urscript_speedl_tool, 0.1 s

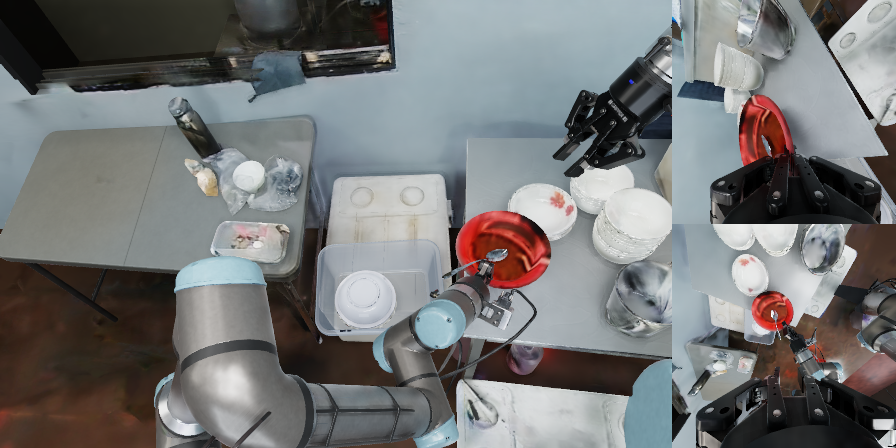R 273 602 475, -52 85 -12, 22 0 -98, 32. L 186 973 459, 43 69 58, -37 72 -58, 4. Camera 1072, -13 83 55, 99 16 0

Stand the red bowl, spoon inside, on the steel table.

speedl(in_tool([0.000, 0.000, 0.000, 0.00, 0.00, 0.00]), a=5) # right
rq_move(163) # right
speedl(in_tool([0.057, 0.024, -0.016, 0.00, 0.06, 0.06]), a=5) # left
rq_move(255) # left
